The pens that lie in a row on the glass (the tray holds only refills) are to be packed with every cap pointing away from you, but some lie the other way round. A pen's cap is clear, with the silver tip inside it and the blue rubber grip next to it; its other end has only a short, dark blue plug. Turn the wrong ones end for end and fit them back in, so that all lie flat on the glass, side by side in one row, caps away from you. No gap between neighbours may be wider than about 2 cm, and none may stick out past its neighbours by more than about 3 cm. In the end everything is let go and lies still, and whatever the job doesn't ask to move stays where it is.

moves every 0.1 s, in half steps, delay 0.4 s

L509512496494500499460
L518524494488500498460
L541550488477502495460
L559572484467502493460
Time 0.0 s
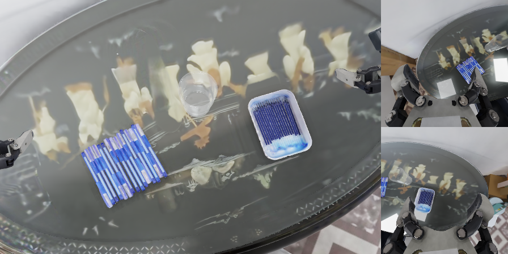C573 R580691345459556572586497551127e594689229 L415684308504560580600501494126e438674187

L570590480458498493460
L572594480456494495460
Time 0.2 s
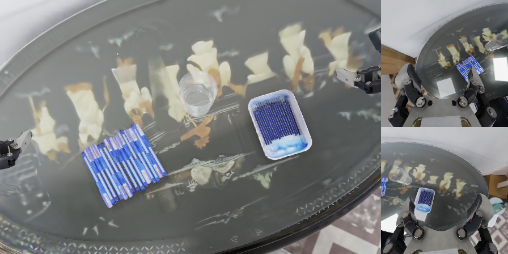C573 R580691345459556572586497551127e594689229 L415686308505562578600500494105e438674187

L573596483456486495460e497502532
L569600482456480495469e496502538
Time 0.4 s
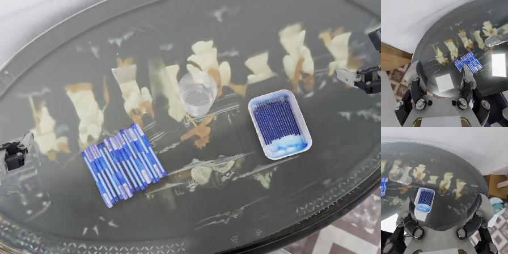C573 R580691345459556572586497551127e594689229 L419692306506569572600498494077e438675188

L561606480456474497483
L559606482454466494495
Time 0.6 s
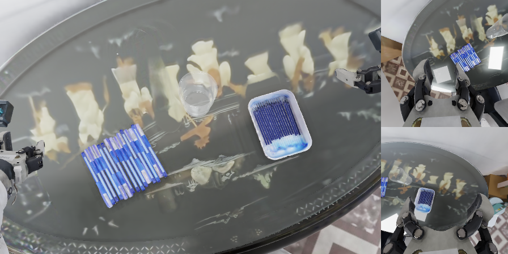C573 R580691345459556572586497551127e594689229 L426702304505579560600495497047e439675191

L554604487457462493500
L543600491461458492500e477484571
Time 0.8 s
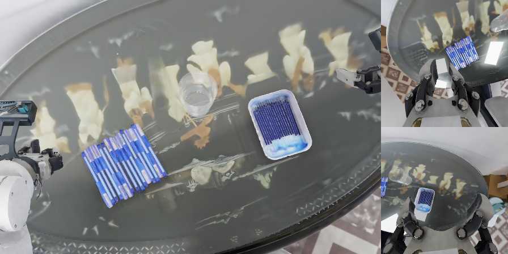C573 R580691345459556572586497551127e594689229 L432712302503588548600493505020e440676194

L522586492466464495500
L507570495472472498500
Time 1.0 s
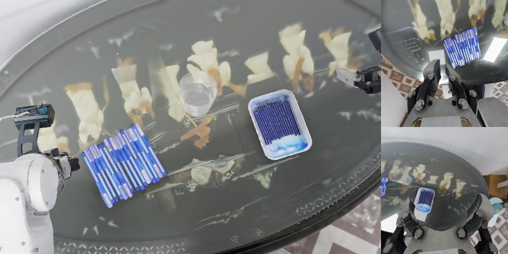C573 R580691345459556572586497551127e594689229 L437723299499594533598494518009e442677199

L506546499482480496500
L504530499488488498500
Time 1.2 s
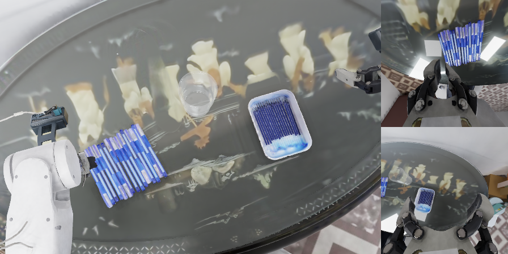C573 R580691345459556572586497551127e594689229 L442734298499598519594494534009e443677206

L502512500494494499500e491492514
Le486494507
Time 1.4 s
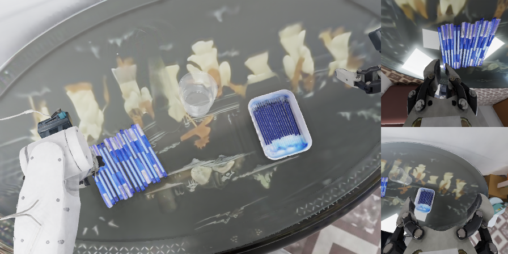C573 R580691345459556572586497551127e594689229 L443742297499600507589497545009e442675212

L495500503
hold
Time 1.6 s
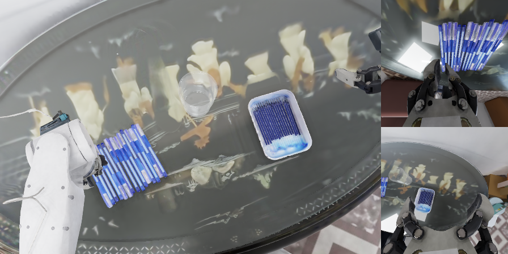C573 R580691345459556572586497551127e594689229 L444747296500600502586499551009e443675216

hold
hold
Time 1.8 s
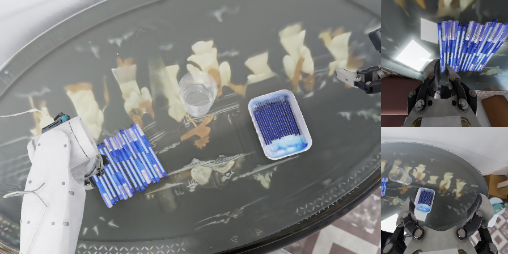C573 R580691345459556572586497551127e594689229 L444748296501600500585499553009e442674217

hold
hold
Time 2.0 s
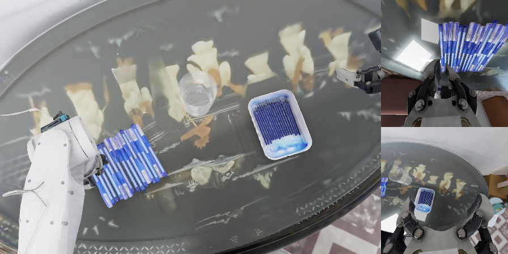C573 R580691345459556572586497551127e594689229 L444748296500600500585500552009e442674217

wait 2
L498506500
L498512498
L499514496
L499514496e484494499
L499516496e480492500
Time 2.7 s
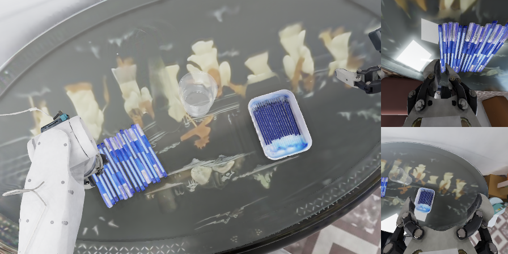C573 R580691345459556572586497551127e594689229 L444748296500600500585500553009e442674217

L493516496
L498512498
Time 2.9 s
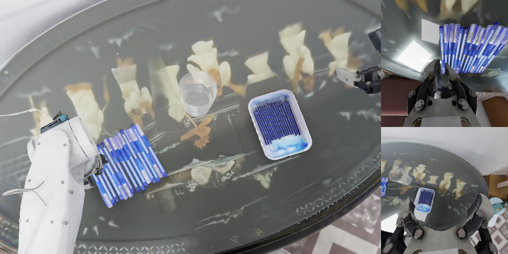C573 R580691345459556572586497551127e594689229 L444749296500600500585500553009e442674217

L500510498
L502510498
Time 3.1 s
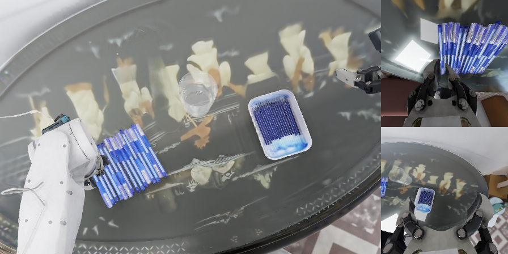C573 R580691345459556572586497551127e594689229 L444751296501600500585499553009e441674217

L502514498e485492503
L502516500e483492505
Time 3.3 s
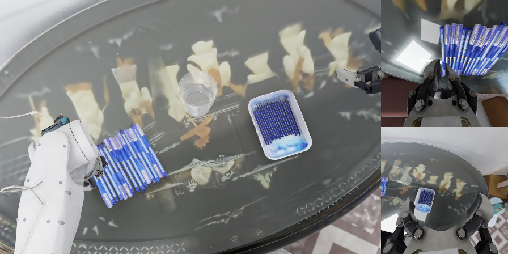C573 R580691345459556572586497551127e594689229 L443752296500600500585500553009e440673217

L494510499
L498508500
